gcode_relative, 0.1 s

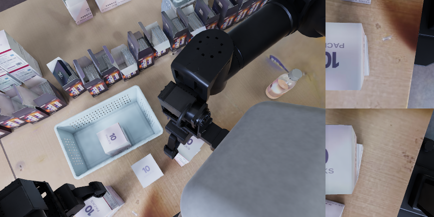R 218 -43 236, -16 -5 -99, -32 95 1, 92. L 206 283 238, -16 -2 -99, -14 99 0, 92. Camera 164 72 882, 25 -16 -95, -53 -85 0

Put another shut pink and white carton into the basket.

T1 G91 G1 X-0.9 Y-0.6 Z-7.7
T2 G91 G1 X-1.0 Y-0.7 Z-8.0 A0.0 B0.0 C0.0 S92.4
